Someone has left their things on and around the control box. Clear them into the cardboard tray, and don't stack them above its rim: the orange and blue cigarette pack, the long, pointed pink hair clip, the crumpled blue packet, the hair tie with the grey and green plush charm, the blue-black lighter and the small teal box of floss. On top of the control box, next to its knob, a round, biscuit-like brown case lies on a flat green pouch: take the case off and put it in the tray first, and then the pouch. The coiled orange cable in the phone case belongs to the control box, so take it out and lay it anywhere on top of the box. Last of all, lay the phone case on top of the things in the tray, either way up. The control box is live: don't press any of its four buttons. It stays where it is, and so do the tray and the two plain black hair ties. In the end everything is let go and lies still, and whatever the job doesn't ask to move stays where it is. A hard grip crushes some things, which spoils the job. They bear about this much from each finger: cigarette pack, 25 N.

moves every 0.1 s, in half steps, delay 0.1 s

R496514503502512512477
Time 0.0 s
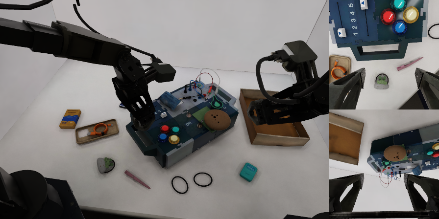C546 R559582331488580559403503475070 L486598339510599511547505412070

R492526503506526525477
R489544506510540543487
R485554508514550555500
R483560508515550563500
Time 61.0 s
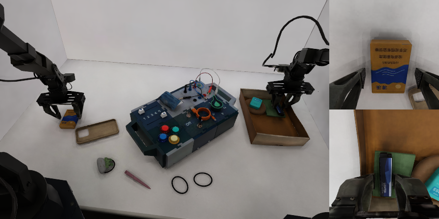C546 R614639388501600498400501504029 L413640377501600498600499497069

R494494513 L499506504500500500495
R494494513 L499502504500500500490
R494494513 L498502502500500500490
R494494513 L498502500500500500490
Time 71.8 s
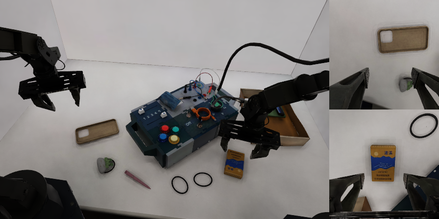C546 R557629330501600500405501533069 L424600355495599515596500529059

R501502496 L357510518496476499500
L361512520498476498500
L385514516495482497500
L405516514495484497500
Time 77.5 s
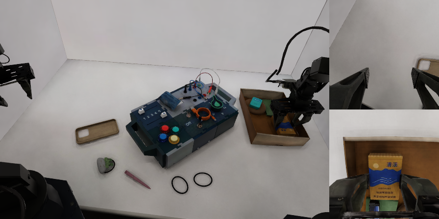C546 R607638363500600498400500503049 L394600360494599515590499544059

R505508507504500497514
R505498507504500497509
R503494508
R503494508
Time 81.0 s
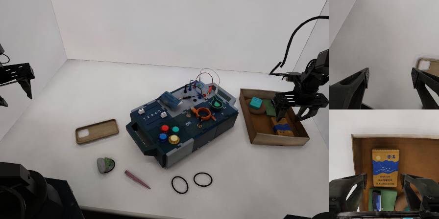C546 R608627363501600500400501503058 L394600360494599515590499544059

R396440468500476500495
R356472452498464500490
R342488444496462501490
R344498439496464501490
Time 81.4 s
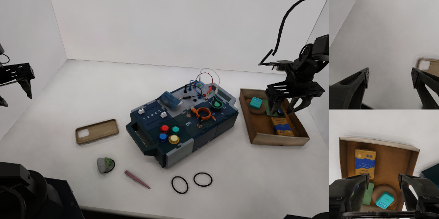C546 R591616358501600501401501489049 L394600360494599515590499544059

R348502439496464501490
R348504437496464501490
R350504437496462501492
R349506435496462501495
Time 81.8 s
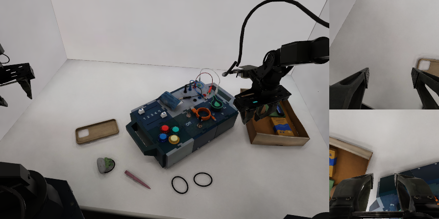C546 R564614349501600501405501469035 L394600360494599515590499544059

R349504435496464499500
R351504434498464498500
R351506434496462499500
R354504436496464499500
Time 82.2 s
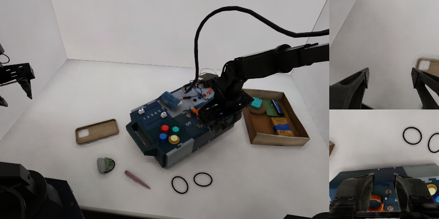C546 R537613338500600501414501449032 L394600360494599515590499544059

R350504441497464496500
R348508443497464496500
R348512443497462496500
R350522441497464496500
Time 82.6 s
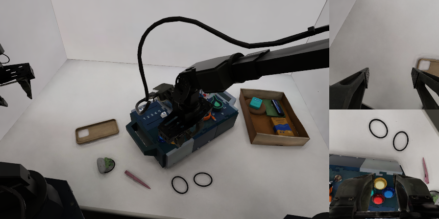C546 R511612328500600501426501432032 L394600360494599515590499544059

R350528441498464498500
R370554450498468498500
R389576457497474496500
R434592473497484496500
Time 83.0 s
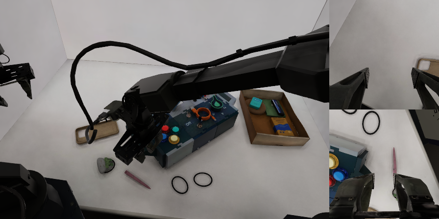C546 R487617320500600501441501419032 L394600360494599515590499544059

R466596487500492498500
R489568493
R495536497
R497518494
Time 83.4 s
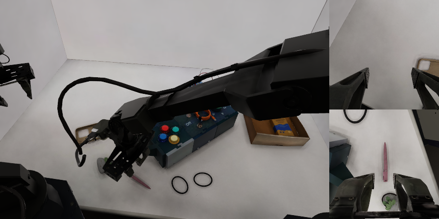C546 R481629318500600501445501417032 L394600360494599515590499544059

R499514494
R499514494
R497508496
R497504496
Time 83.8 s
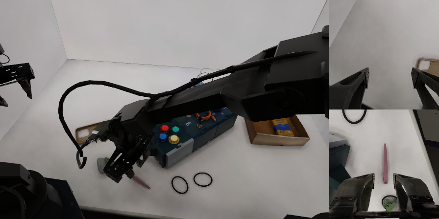C546 R481630317501600500445501416032 L394600360494599515590499544059

hold
hold
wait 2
R500522498500496500500
R500544498
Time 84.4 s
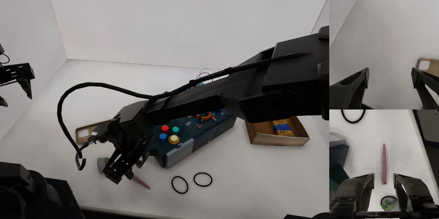C546 R480631317501600500445501416032 L394600360494599515590499544059

R500552498
R503552495500496500500
R506538497
R508530497
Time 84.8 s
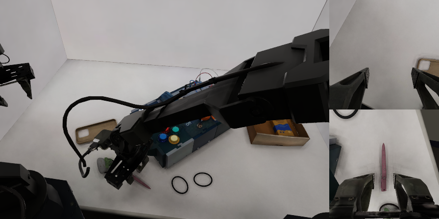C546 R479639317500600501446501416032 L394600360494599515590499544059

R509520495
R509512495
R509506495
R509504495
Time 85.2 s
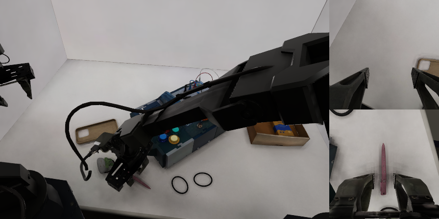C546 R479641317500600501446501416032 L394600360494599515590499544059

R510504497
R509504495
R508502497
R508502497
R504500497
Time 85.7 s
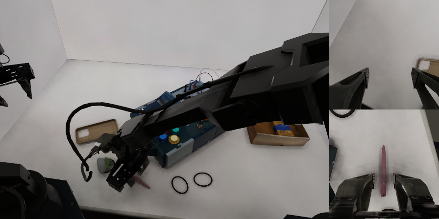C546 R480642317501600501447501415032 L394600360494599515590499544059

hold
hold
hold
R500500500500498500468
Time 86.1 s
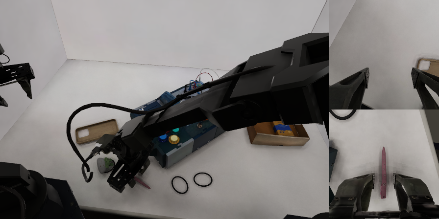C546 R480642317501600500447501415032 L394600360494599515590499544059

R500500500500500500468
R500498502500500500482
R498498502502500500492
R500500502500500500492
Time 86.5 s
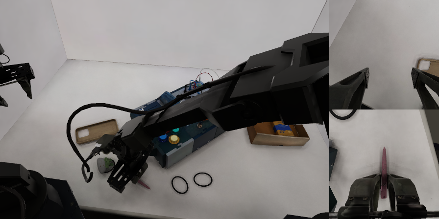C546 R480642317501600500448501415008 L394600360494599515590499544059

R498498502500500500492
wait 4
R498468500
R500438502
R517394508502504502492
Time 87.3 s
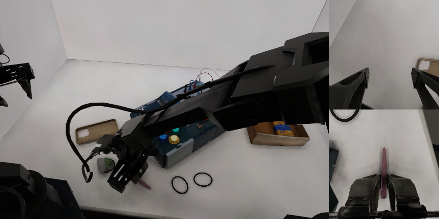C546 R481640316502600500448501415008 L394600360494599515590499544059

R536370513502508502492
R571372516500516502492
R596386523500520502492
R626424533500526500492
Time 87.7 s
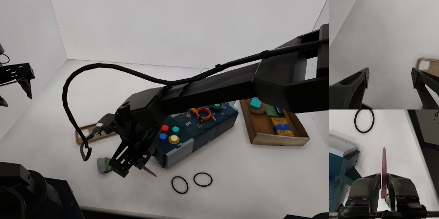C546 R488619317501600501444501417008 L394600360494599515590499544059

R643456538500530500492
R652484543500530498492
R652494547500530500492
R648506550500530500492
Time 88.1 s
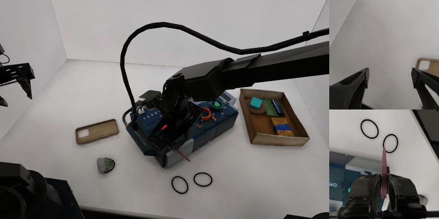C546 R512611324501600501430501428008 L394600360494599515590499544059

R647512556500532500492
R644516560498532498492
R642518563498532498492
R641518567500532500492
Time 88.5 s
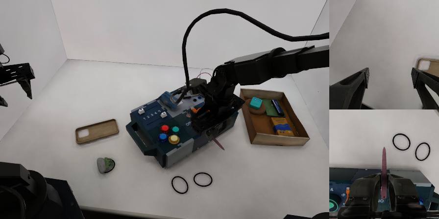C546 R537611335501600501418501443008 L394600360494599515590499544059

R637518571498532500492
R634522578498534500492
R630520587498532500492
R624522593500532500492
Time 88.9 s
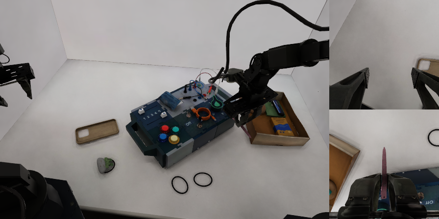C546 R561614348501600501409501460008 L394600360494599515590499544059

R621524598500532500492
R618528602498530500492
R616528605498530500492
R613528609500530500492
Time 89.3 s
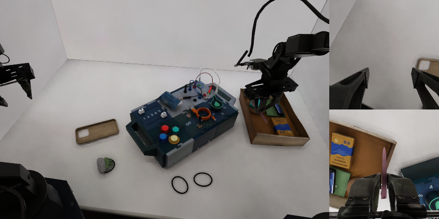C546 R581617365501600500403501478008 L394600360494599515590499544059

R611528611500530500492
R600528607500528500492
R591530600500528500492
R562548570502520500492
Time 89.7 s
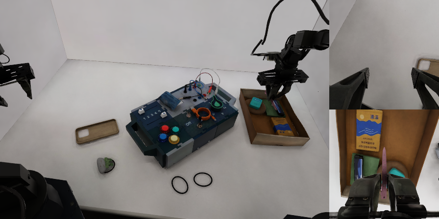C546 R601623386501600499400501496008 L394600360494599515590499544059

R536568539502512500492
R517566520502506500492
R510554513
R507536509
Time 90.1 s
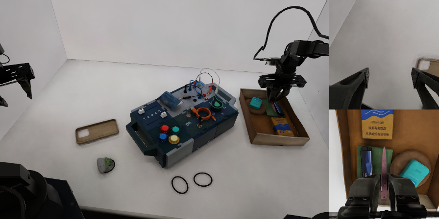C546 R605633390501600498400501500008 L394600360494599515590499544059

R507526509
R507512507502502500514
R507504505502502500509
R505498507502502500505
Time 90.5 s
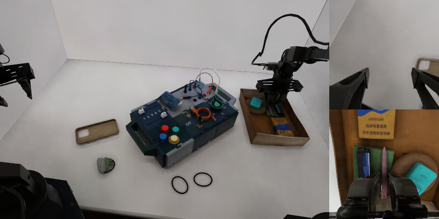C546 R605638390501600498400501500017 L394600360494599515590499544059

R507498507
R507498507
R507498505
R505498503
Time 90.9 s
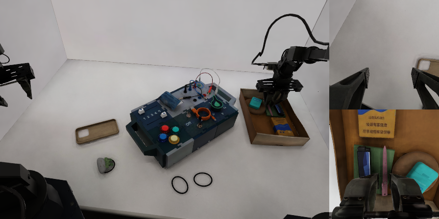C546 R605638391501600499400501500017 L394600360494599515590499544059

R504498501
R504500501
hold
hold
hold
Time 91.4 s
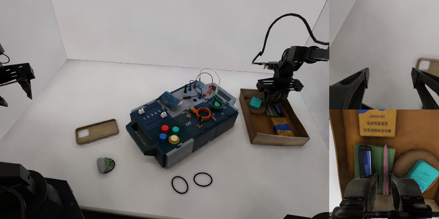C546 R605638391501600499400501501017 L394600360494599515590499544059

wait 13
R500468498
R498436500
R490396497502498500500
R484368498506496499500
R440378478506486499540
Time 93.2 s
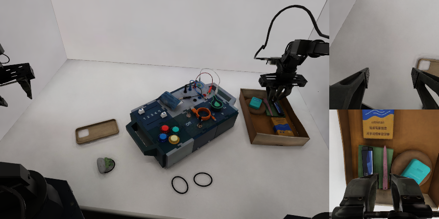C546 R605629390500600498400500501017 L394600360494599515590499544059

R396402454502476500540
R361420445500468500531
R351426445500464500512
R355428448500464498500
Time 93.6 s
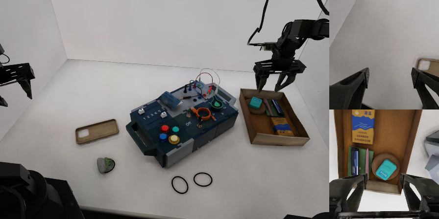C546 R589612384501600500401501490059 L394600360494599515590499544059

R360428451500466500500
R358430456500466500500
R355432462500466500500
R354436468498466498500
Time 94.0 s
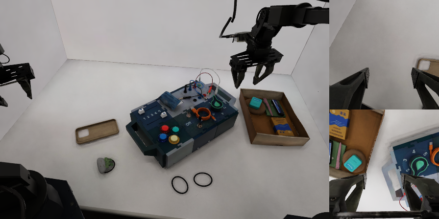C546 R565600377501600500405501470060 L394600360494599515590499544059

R351436477500466498500
R347458489502466500500
R344482498502466500500
R343512504500466500500
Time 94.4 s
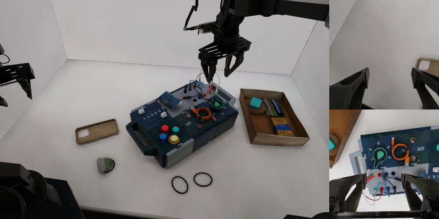C546 R539592374501600500412501452060 L394600360494599515590499544059

R344528510500466500500
R355540515500468498500
R369542517500470498500
R413556510500480498500
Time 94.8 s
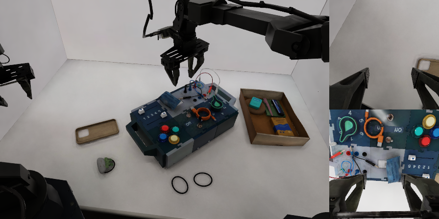C546 R514597377501600501423501437060 L394600360494599515590499544059

R452568505500486500500
R482546503500492500500
R494520501
R497506496
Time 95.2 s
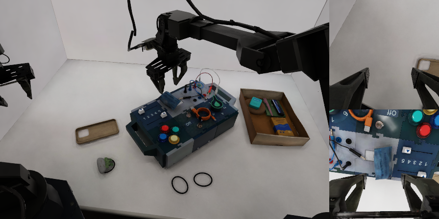C546 R505605378501600501427501432060 L394600360494599515590499544059

R497504496
R497502496
R497502496
R497502496
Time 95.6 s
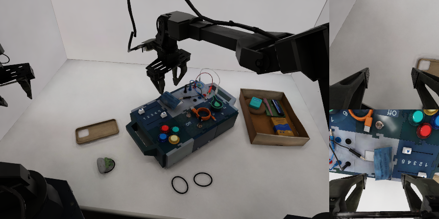C546 R505606378501600500427501432060 L394600360494599515590499544059

hold
hold
R497502494
hold
R497502496
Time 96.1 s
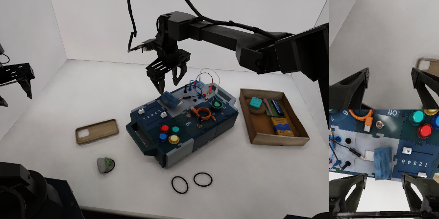C546 R505606378501600500427501431060 L394600360494599515590499544059

R497500496
hold
hold
hold
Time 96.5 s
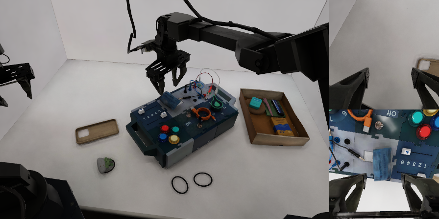C546 R505606378501600500428501431060 L394600360494599515590499544059

hold
R500520502
R504542499502502500500
R504558501
R506566501
R504556499
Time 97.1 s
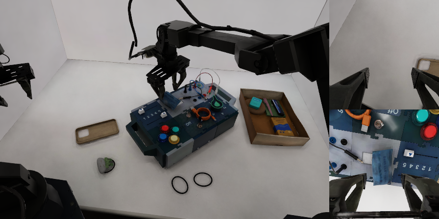C546 R505612378501600501428502431060 L394600360494599515590499544059

R504546499
R504534501
R504528501
R504518501498504498460
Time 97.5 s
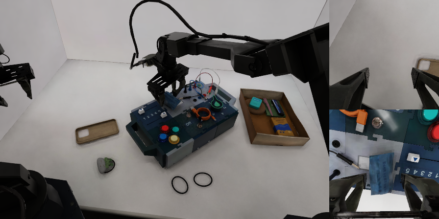C546 R505619378501600501428502430060 L394600360494599515590499544059

R504510501498504498460
R504506501498504500460
R505504503500504500470
R505502503500504500470
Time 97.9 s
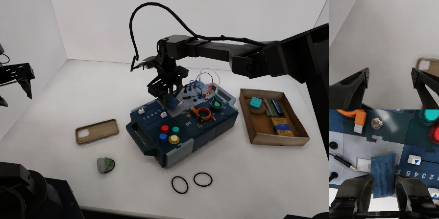C546 R505621378502600501428502430031 L394600360494599515590499544059

R503502504500502500470
R505502503
R505502503
R505500503
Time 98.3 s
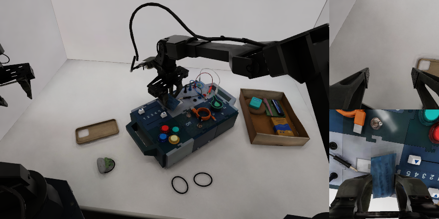C546 R505621378502600500428501431031 L394600360494599515590499544059

R503498504
R503498504
hold
R503500504
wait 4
R500468500
R500436500
R518412487502518500490
R540392480504536499490
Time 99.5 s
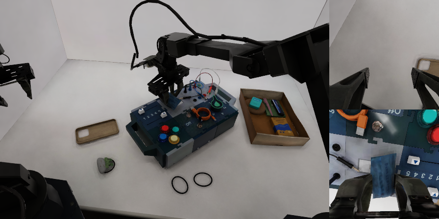C546 R506618377503600499426501432031 L394600360494599515590499544059

R576408465504560499490
R604436449501576496490
R620458447499586496490
R622468448499588494490
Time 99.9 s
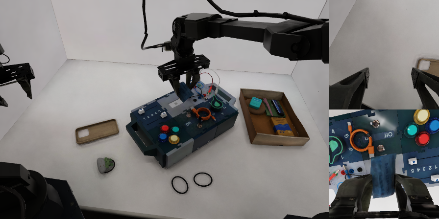C546 R519604371504600499406503467031 L394600360494599515590499544059

R621490453499588494490
R621510456499586494490
R622528462499586494490
R625536468499586494490
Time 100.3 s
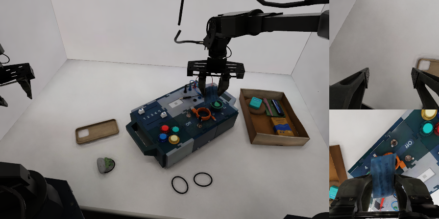C546 R540603364505600495403506524031 L394600360494599515590499544059

R626540474497586494490
R626540478497588494490
R625542484497588494490
R626544488497588494490
